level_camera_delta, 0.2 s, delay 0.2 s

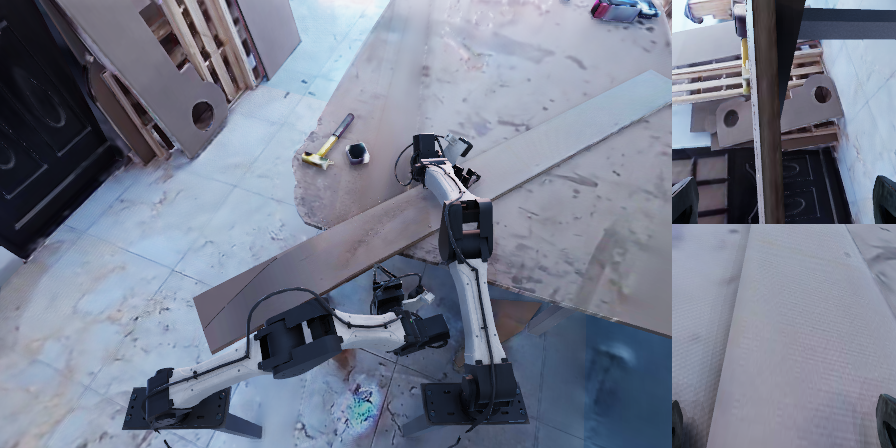R 379 811 732, 83 40 38, 50 -25 -83, 98. L 100 830 384, -23 18 96, 7 98 -17, 86. Camera 837, -1 83 55, 100 1 0

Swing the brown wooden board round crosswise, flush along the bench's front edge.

R500504499498500500499 L503500540504500506499
